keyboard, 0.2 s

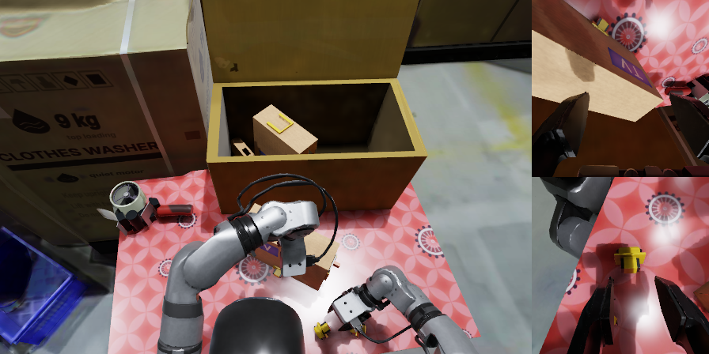R 167 848 145, -55 78 -31, -49 1 87, 40. L 19 680 287, -24 95 19, -96 -20 -18, 79. Camera 899, 0 83 55, 100 0 0

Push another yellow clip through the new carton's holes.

R> x1 L> a4 f2 w10 i3 q7 j1
